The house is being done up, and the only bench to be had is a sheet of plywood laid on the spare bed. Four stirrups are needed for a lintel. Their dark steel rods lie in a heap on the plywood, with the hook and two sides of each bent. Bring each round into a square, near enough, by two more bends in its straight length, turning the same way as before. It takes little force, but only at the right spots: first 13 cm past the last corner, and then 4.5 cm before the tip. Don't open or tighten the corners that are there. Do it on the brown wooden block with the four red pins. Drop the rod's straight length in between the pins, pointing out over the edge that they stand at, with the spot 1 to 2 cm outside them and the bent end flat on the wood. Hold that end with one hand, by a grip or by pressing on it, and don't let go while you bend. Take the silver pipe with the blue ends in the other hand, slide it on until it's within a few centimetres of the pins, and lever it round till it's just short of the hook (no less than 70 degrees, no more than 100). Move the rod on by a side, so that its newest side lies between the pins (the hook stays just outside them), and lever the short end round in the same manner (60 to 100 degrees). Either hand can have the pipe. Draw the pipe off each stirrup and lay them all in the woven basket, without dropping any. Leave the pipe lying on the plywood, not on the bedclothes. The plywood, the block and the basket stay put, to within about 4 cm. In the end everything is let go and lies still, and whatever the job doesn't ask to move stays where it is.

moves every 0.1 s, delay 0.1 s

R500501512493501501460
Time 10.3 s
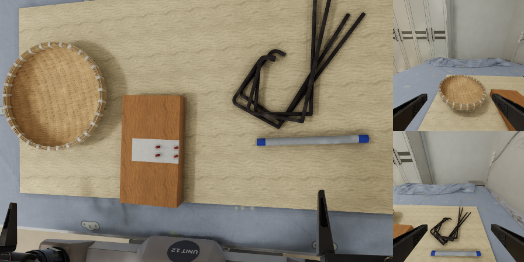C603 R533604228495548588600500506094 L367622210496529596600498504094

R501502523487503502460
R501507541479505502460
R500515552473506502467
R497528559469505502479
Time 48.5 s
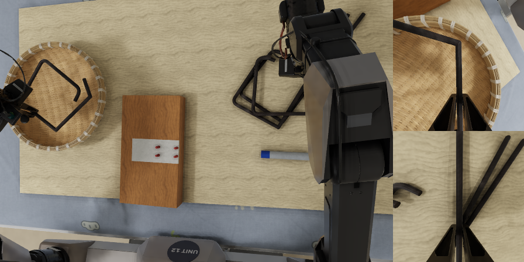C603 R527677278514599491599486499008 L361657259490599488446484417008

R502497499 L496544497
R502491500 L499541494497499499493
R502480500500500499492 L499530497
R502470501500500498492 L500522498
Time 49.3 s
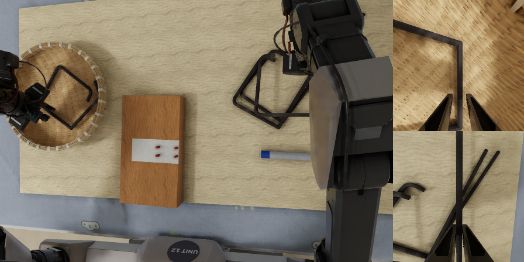C603 R529666277518598488598482498008 L360674259491599487447484417020

R497483503 L499499498
R498490503 L499501498
R498493502 L499502498
R498494502 L499502498
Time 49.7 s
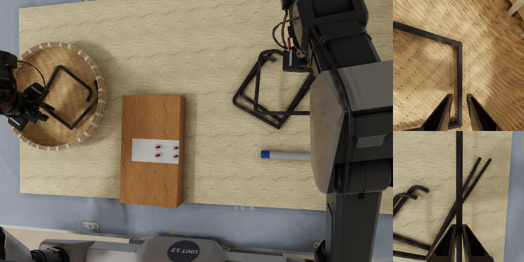C603 R529662278519598489598481498008 L360673259491599487447484417020

R498493502 L499502498
R498494502 L500502498
R499496501
hold
hold
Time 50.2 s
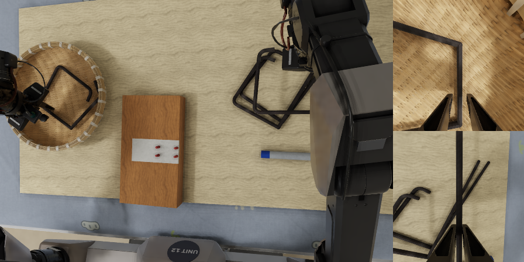C603 R528660278518598490598481498008 L360673259491599487447484417020

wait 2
R494499497500502500492 L500488500
R489498494500505500492 L500475500
R479495490500509500492 L500460503
R474493486500513500492 L500450505
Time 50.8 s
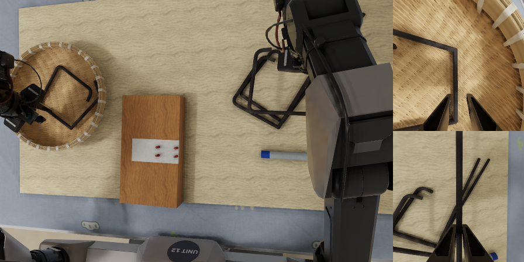C603 R525660276518598489597481488008 L360666257491598484447481417020

R463494481500517500492 L500457505
R457495478500520500492 L499468505
R452497475499521501492 L499484503
R450499474499522501492 L499494502
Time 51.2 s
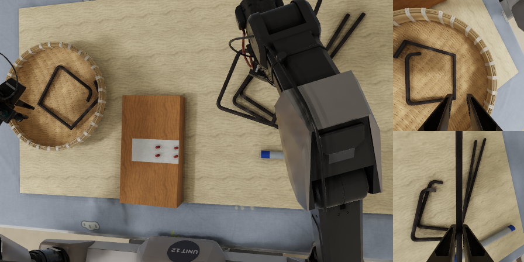C603 R509658268514598485589480458008 L360653259491599486447483417020

R450500473499522501492 L499498501
R449501473499522501492
R449502473499522500492
R449502473499522500492
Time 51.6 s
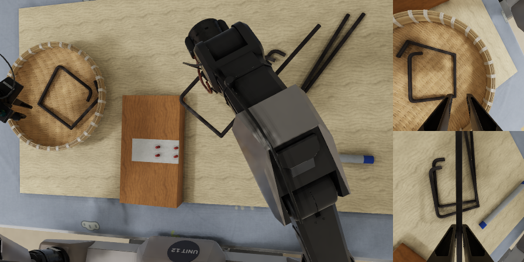C603 R489657257508598482567481429008 L360653259491599486447483417020

R449502473499522501492
R450502473499522501492
R449502474499522501492
R448503475500522501492
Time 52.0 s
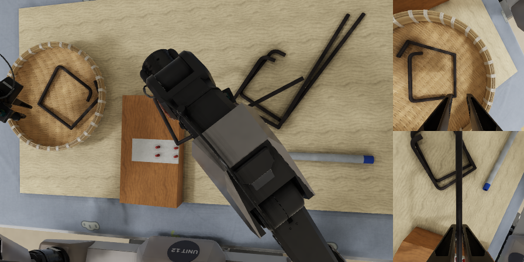C603 R470657247501598479537480409008 L360653259491599486447483417020

R451506476500521501492
R454509476499520501492
R462510480499516500492
R467511483500513500492
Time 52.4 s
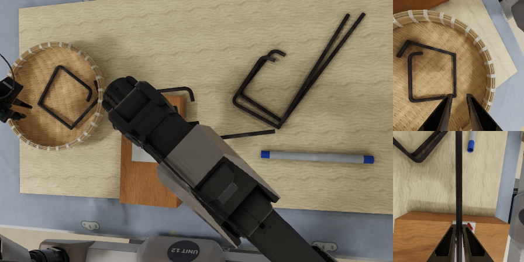C603 R454658239495598480510480402008 L360653259491599486447483417020

R476510488500509500492
R483508491500505501492
R492504497500503501492
R497502499
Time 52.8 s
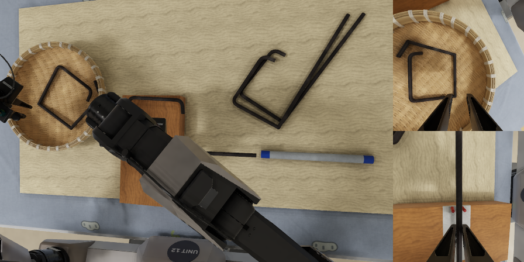C603 R445661234492598481498481402008 L360653259491599486447483417020

hold
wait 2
R499502498
R499503497
R499506498
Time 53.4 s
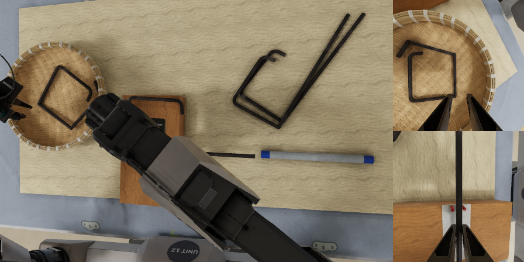C603 R445662234492598481497481402008 L360653259491599486447483417020

R499509499
R499512500
R501515499
R502513500
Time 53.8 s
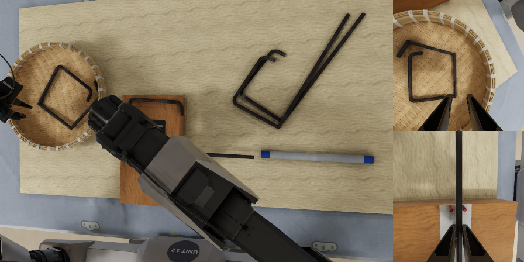C603 R444665233492598481497481402008 L360653259491599486447483417020

R502509500
R501504500500500499519
R501502500500500499519
R501499500499500499513
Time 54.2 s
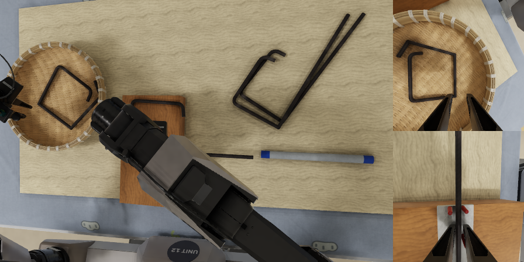C603 R444667233491598482497482402024 L360653259491599486447483417020

R502498500
R501488500
R502479500
R508479500501493501500
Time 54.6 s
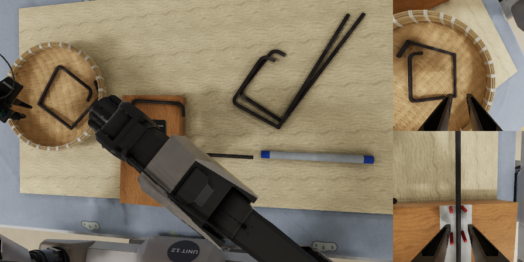C603 R445663233493598481497481402025 L360653259491599486447483417020

R514482500502486502500
R528490499503476501500
R537497500505469501500
R544499498505466500507
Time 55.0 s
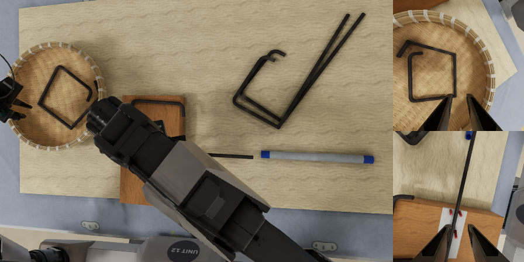C603 R453658232495598483532486406025 L360653259491599486447483417020

R547498500505466500507
R546498500505466501507
R545498499505466501500
R546499499505466501505
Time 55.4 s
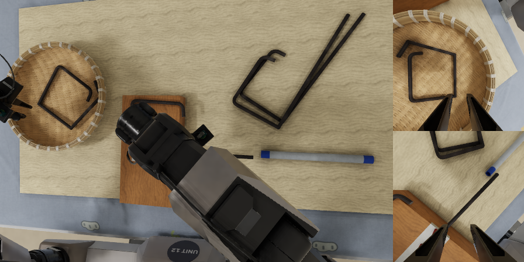C603 R469658232500599490576493436035 L360653259491599486447483417020

R546499499505466501500
R546500499504467501500 L511500496500498500500
R544500498504466501500 L522501493500496500500
R543502499503466501500 L538501488499495500500
